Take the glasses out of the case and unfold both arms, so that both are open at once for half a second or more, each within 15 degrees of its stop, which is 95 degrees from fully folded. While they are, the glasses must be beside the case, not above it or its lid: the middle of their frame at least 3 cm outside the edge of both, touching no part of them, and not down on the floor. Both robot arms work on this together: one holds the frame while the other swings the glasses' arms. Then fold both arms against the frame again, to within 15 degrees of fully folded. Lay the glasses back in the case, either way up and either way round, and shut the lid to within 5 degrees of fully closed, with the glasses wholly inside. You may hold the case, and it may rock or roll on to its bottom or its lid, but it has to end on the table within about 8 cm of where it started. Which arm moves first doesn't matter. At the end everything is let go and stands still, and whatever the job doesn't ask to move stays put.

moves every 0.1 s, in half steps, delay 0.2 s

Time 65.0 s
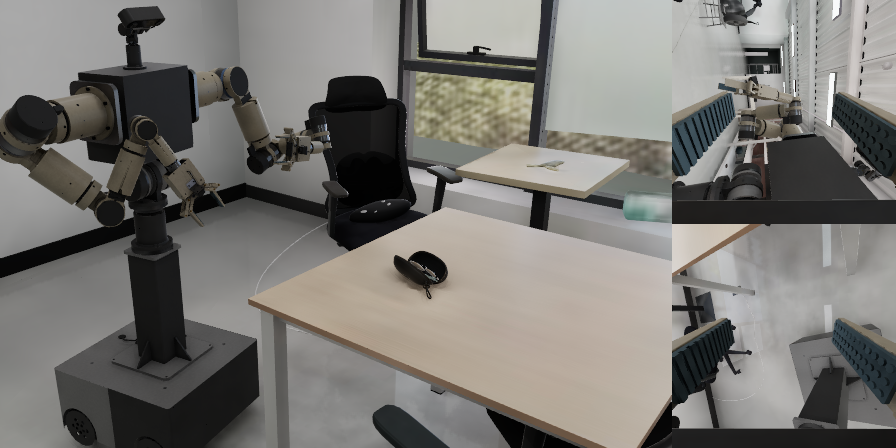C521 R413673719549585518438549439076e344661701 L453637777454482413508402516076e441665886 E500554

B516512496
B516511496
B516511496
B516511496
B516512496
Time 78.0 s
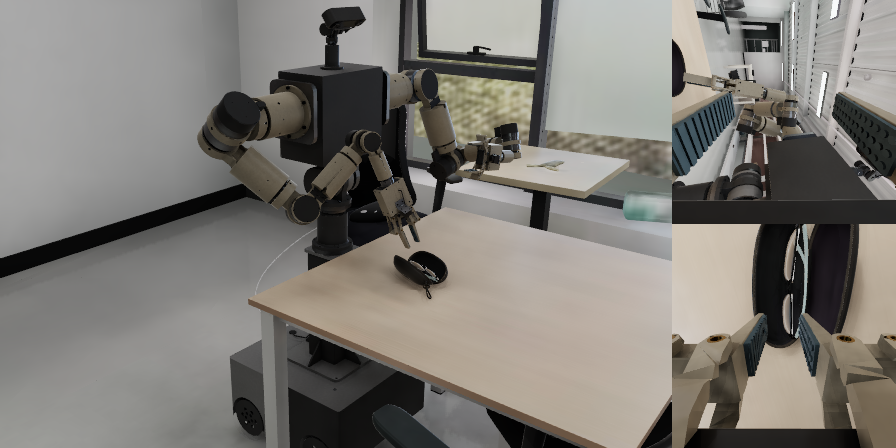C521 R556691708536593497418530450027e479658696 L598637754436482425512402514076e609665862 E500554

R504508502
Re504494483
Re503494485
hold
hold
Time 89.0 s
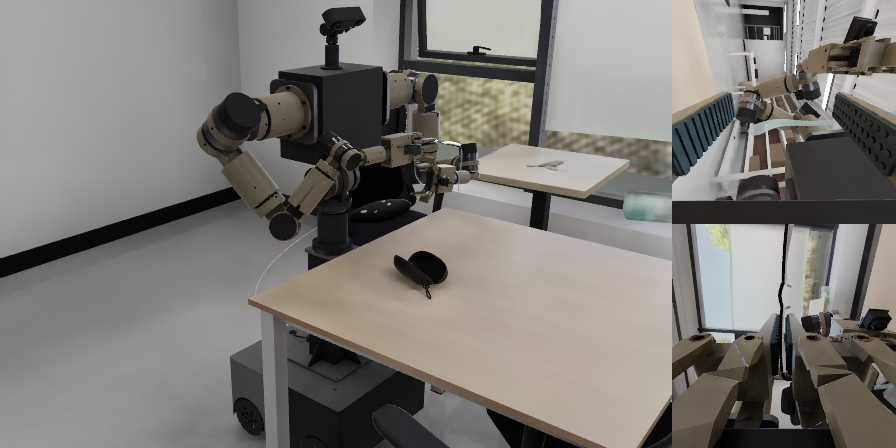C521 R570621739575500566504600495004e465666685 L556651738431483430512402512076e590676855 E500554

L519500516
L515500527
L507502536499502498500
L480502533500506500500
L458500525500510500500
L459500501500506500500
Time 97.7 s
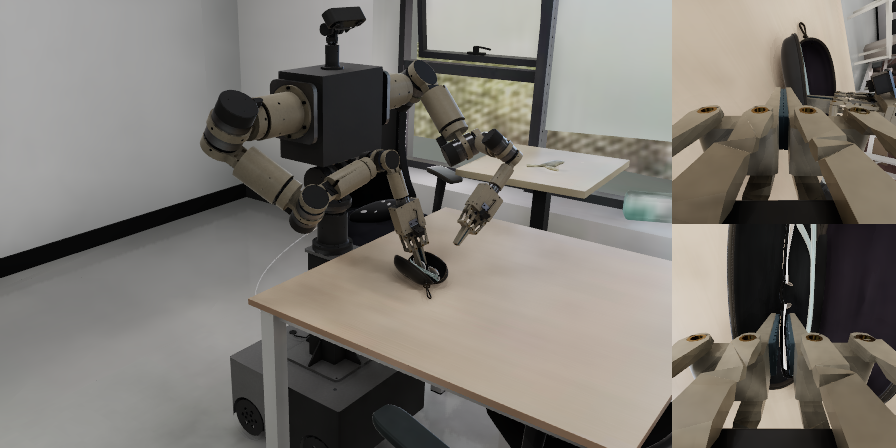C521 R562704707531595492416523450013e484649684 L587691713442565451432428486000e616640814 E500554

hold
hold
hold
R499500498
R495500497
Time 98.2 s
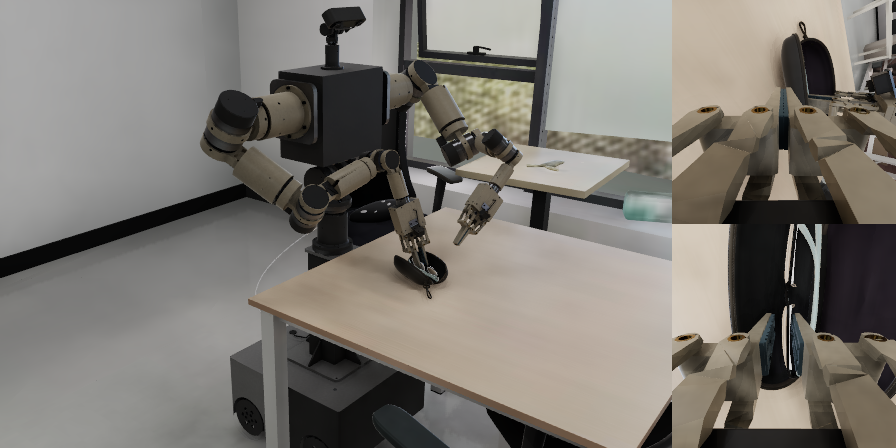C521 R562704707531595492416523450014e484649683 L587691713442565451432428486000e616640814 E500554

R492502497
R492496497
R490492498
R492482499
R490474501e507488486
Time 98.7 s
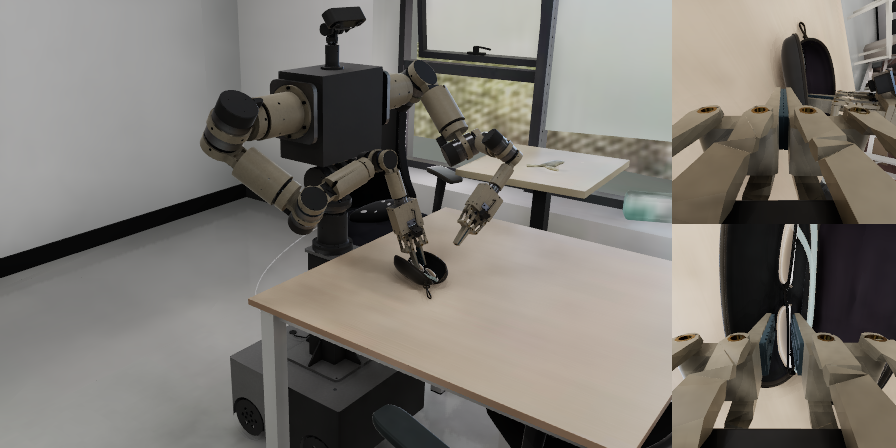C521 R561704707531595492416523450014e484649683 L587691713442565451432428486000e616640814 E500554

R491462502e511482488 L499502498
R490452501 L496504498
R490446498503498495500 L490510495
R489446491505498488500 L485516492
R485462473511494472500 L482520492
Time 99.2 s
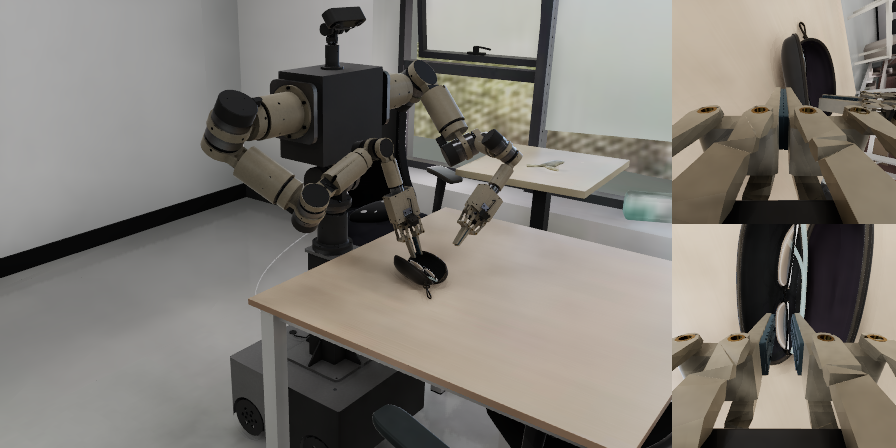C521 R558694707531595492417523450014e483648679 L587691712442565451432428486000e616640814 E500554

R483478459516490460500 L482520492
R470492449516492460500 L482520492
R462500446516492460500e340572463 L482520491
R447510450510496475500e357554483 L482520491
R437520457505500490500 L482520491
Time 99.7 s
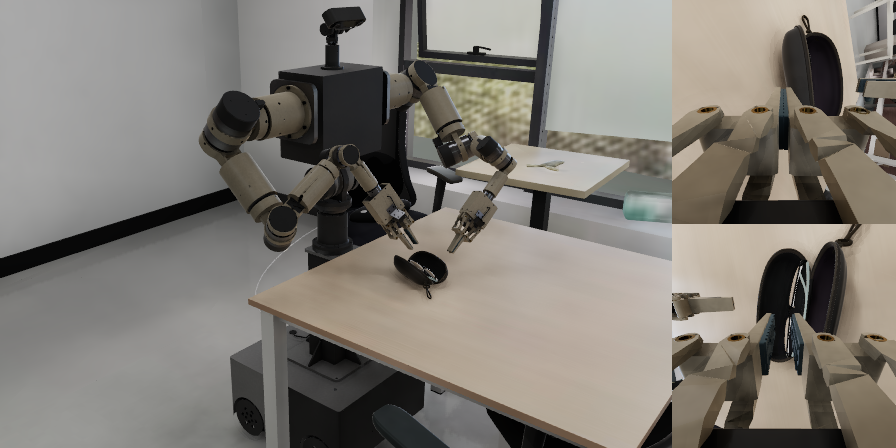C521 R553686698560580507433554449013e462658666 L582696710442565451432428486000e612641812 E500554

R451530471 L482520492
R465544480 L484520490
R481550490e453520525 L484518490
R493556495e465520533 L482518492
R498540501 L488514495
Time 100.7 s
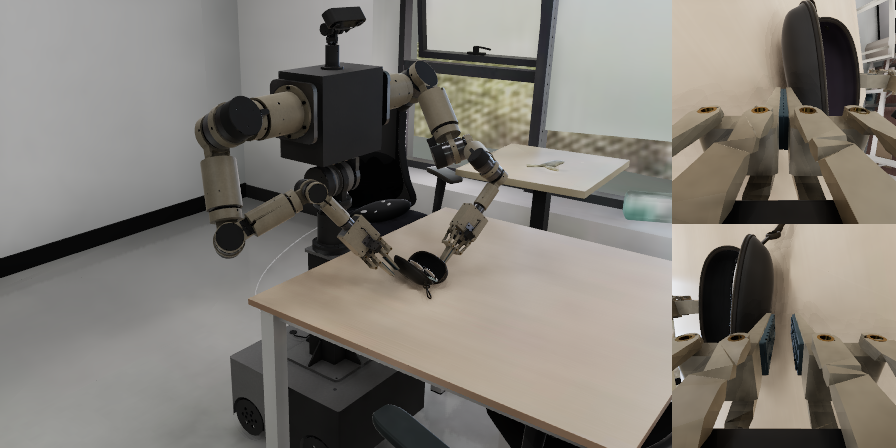C521 R541701689566574510438561451013e431669669 L575704706442565451432428486000e607642807 E500554

R504502502 L496502498500502503500
R508504503 L492504497
R516504507 L486502493
R522504510502500499500 L484504493
R519500510 L488504495
R515496508 L492504497
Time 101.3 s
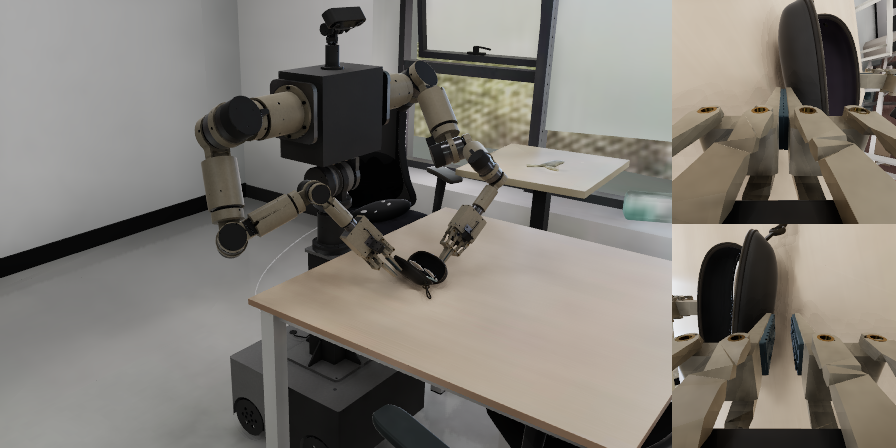C521 R543702690566574510439562451013e433669670 L573705705441564452432428487000e605641806 E500554

R516492507 L495502497
R515490508e517504514
R515490508e517506517 L497502500e509490498
R514492507 Le509490498
R514492507 L500502500
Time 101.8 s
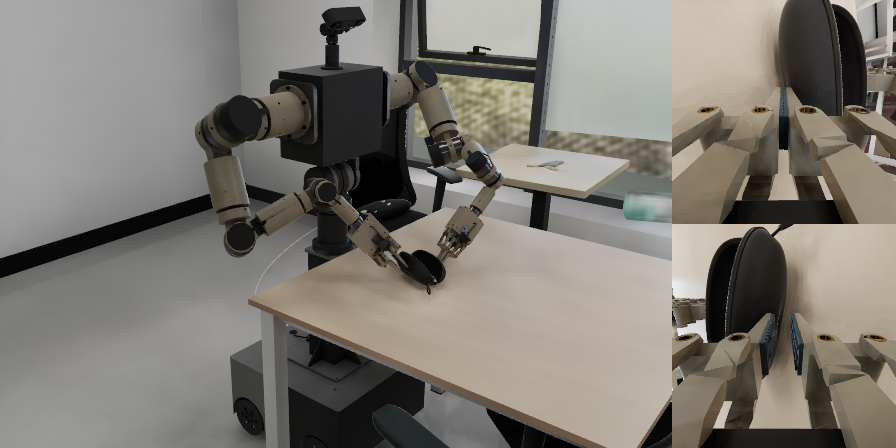C521 R547701693566574511439562451013e437670672 L571706704440564452433427487000e604641805 E500554

R514492507
R514494507
R512496505 L499500498
R511496506 L497500500
R512498508 L497500500
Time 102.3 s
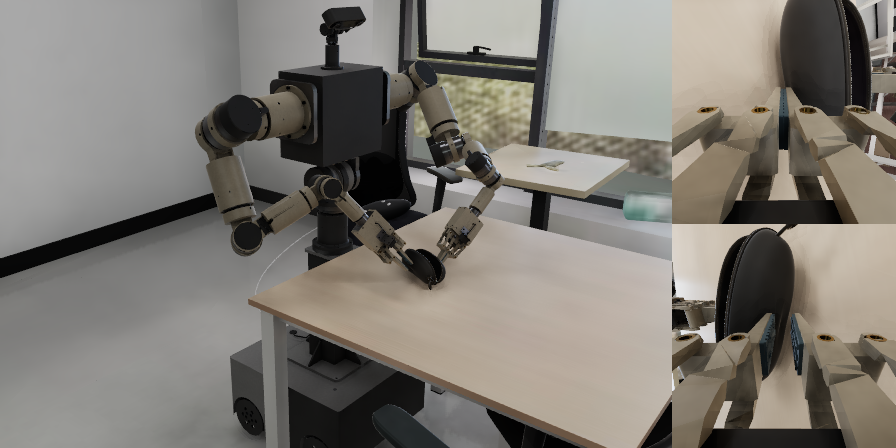C521 R551699694566574511439562451013e442670673 L571706704440564452432428487000e605640805 E500554

R512498505 L499502498
R512498505
R510500505
R507502505 L499498498
R505502503 Le507492499
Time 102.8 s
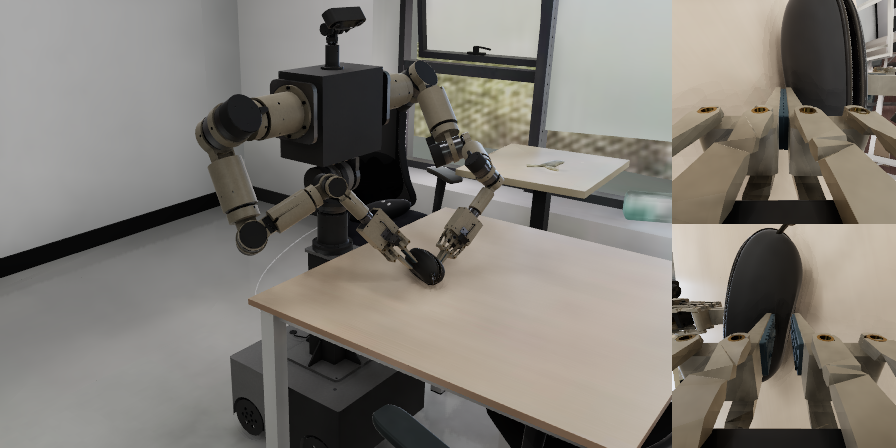C521 R554699696566574511439562451013e445669674 L571706704440564452433427486000e605640804 E500554

R505502503 Le507490499
R504502502
hold
hold
hold
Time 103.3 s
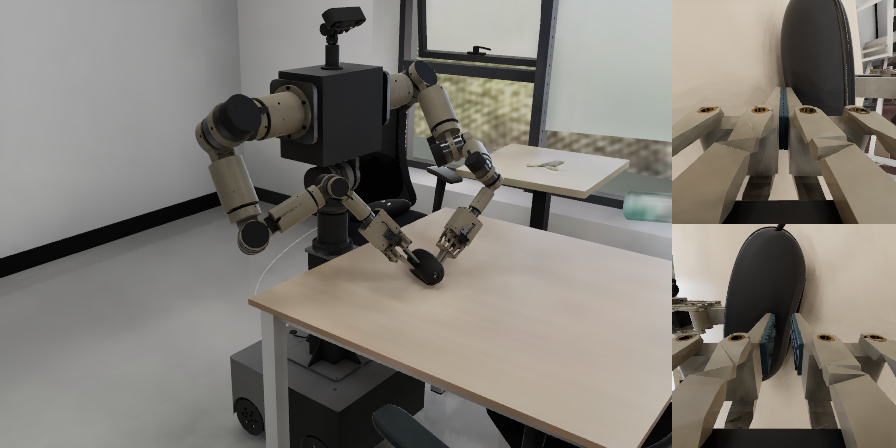C521 R555699696566574511439562451013e446669674 L571706703441564452432427487000e606639804 E500554

hold
hold
L501500502
R499498498 L503500503
R493494498 L507500505
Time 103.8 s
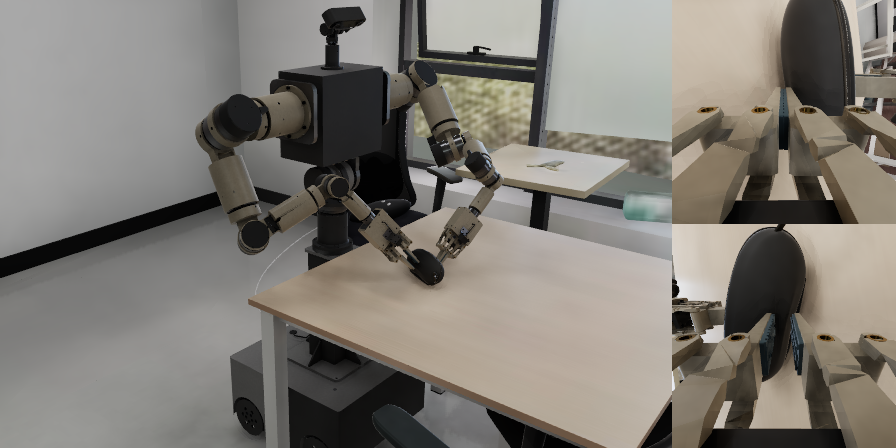C521 R555699696566574511439562451013e446669674 L571706704440564452433427487000e606639805 E500554

R492492497 L512500508499500498500
R485486492 L522492510
R481478490 L527486513
R474470485 L533474517
R466464482 L538466520
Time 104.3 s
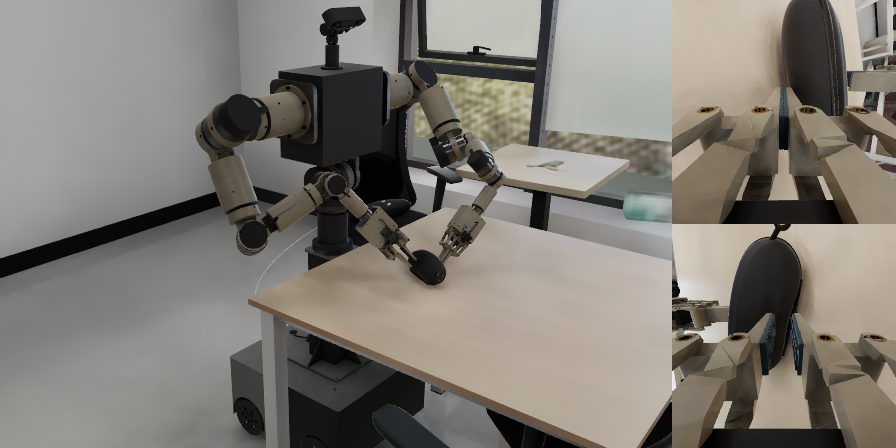C521 R553697695566574511439562451013e445669673 L574705705441564452432428488000e609639807 E500554

R458460478 L541452520
R451458474 L543440519
R450458472e479502494 L541438517
R451460474e483504502 L538438517
R466472482 L527456513
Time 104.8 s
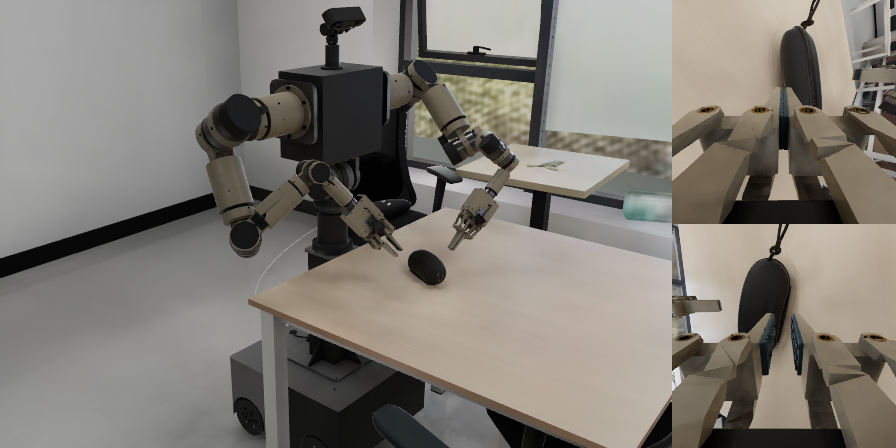C521 R540685689566574510438562451013e440668668 L585690711441564452432428488000e618636813 E500554

R480482489 L517472507e507496505
R490492495 L508488503e499502498
R497498497
hold
hold
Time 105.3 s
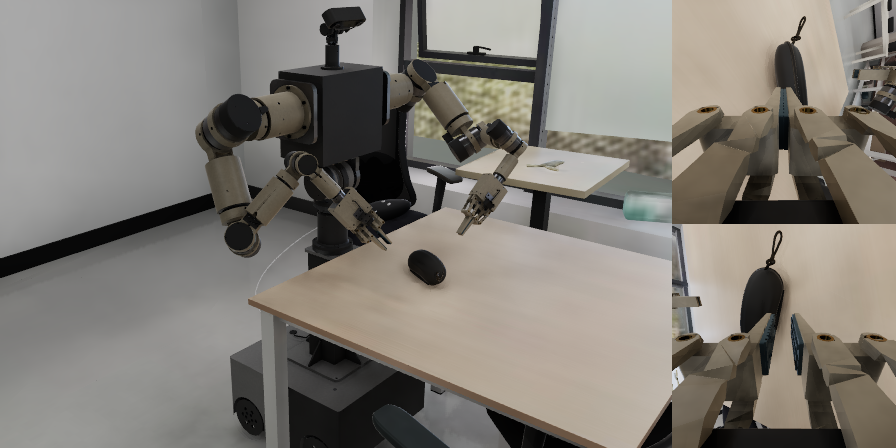C521 R535681686566574511439562451013e438668667 L589683713441564451432428488000e621634815 E500554

hold
hold
hold
hold
hold
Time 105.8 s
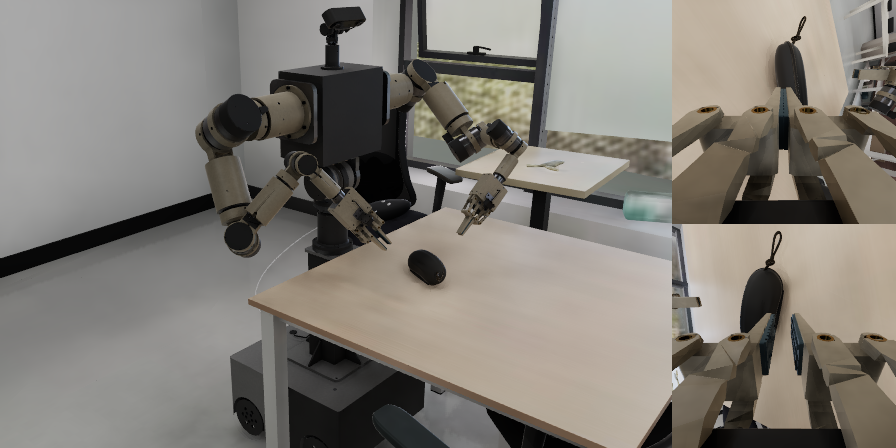C521 R535681686566574511439562451013e438668667 L589683713441564451432428487000e621634815 E500554

hold
hold
hold
hold
hold
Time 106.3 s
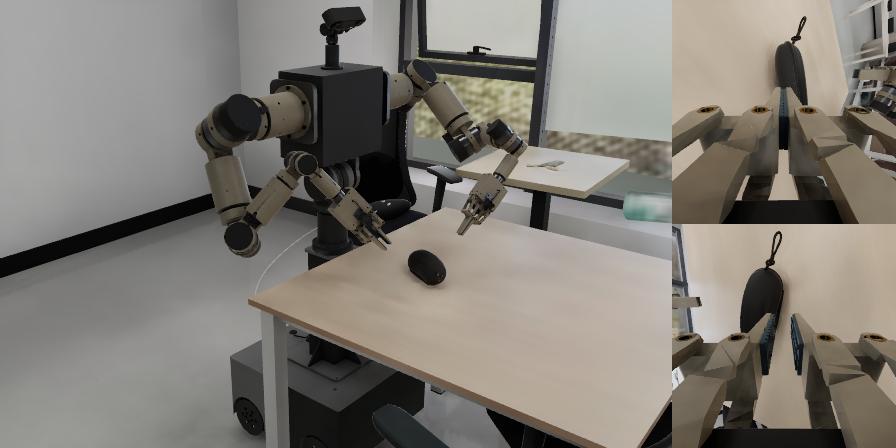C521 R535681686566574511439562451013e438668667 L589683713441564451432428487000e621634815 E500554

hold
hold
hold
hold
hold
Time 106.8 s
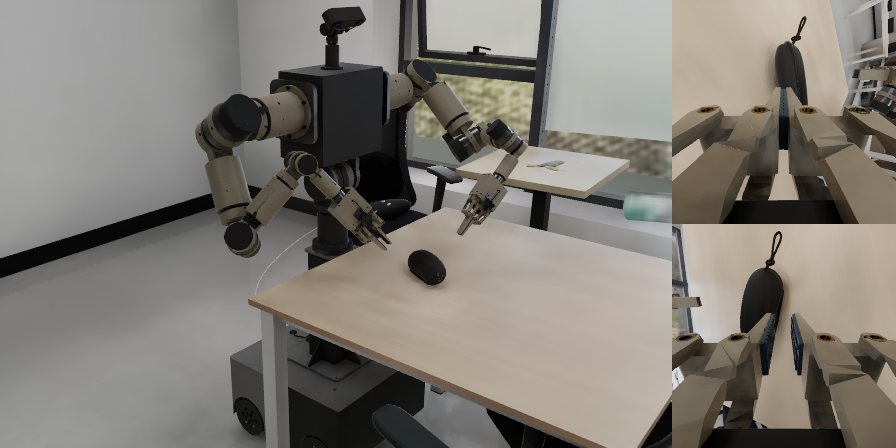C521 R535681686566574511439562451013e438668667 L589683713441564451432428487000e621634815 E500554

done
